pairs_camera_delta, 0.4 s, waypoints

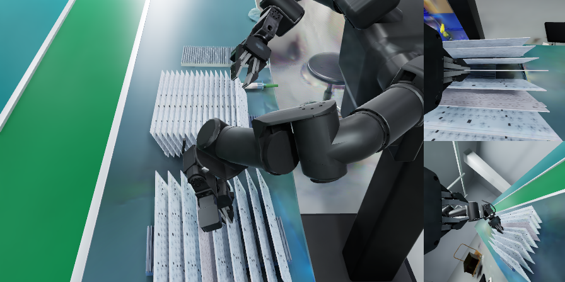R 78 -164 1063, -36 81 -45, 81 52 27, 29. L 40 199 1057, 36 67 65, -93 32 18, 3. Camera 983, 0 -74 -67

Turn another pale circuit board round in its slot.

R: position x=+1 y=+0 z=-1 rotation rx=+0.1 ry=+0.5 rz=+0.1 grip=+1 | L: position x=+2 y=+4 z=+3 rotation rx=+0.0 ry=-0.2 rz=+0.1 grip=-3
